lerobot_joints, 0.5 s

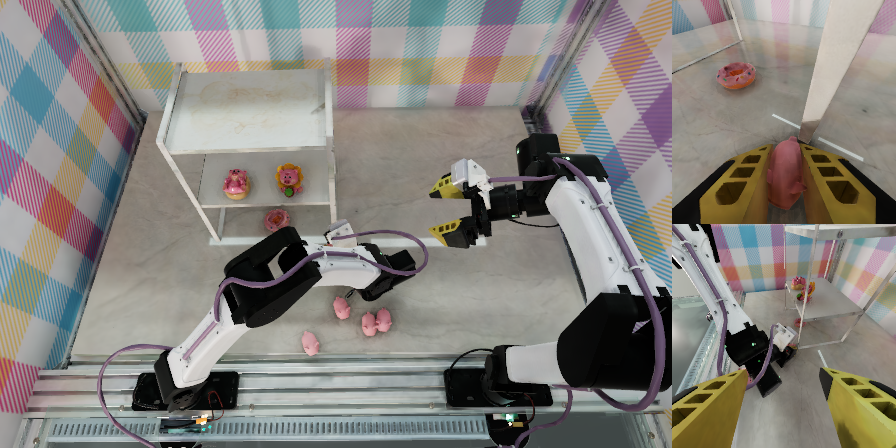R joints -4 80 70 -72 -65 -81, 260 -172 252, 12 90 -42, 99 -14 -1, 72. L joints -63 135 87 -47 -62 -95, 316 16 14, 76 44 -48, 50 -87 0, 23. Camera -107 1 854, 50 1 -87, -1 -100 -1
{"right_j1.pos": -3.6, "right_j2.pos": 80.2, "right_j3.pos": 70.2, "right_j4.pos": -72.1, "right_j5.pos": -64.8, "right_j6.pos": -81.5, "right_grip.pos": 77, "left_j1.pos": -62.7, "left_j2.pos": 134.8, "left_j3.pos": 86.9, "left_j4.pos": -46.6, "left_j5.pos": -62.0, "left_j6.pos": -95.0, "left_grip.pos": 25}

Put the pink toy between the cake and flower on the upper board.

{"right_j1.pos": -3.6, "right_j2.pos": 80.2, "right_j3.pos": 70.2, "right_j4.pos": -72.1, "right_j5.pos": -64.8, "right_j6.pos": -81.5, "right_grip.pos": 78, "left_j1.pos": -63.8, "left_j2.pos": 129.6, "left_j3.pos": 91.1, "left_j4.pos": -60.0, "left_j5.pos": -61.9, "left_j6.pos": -97.6, "left_grip.pos": 18}
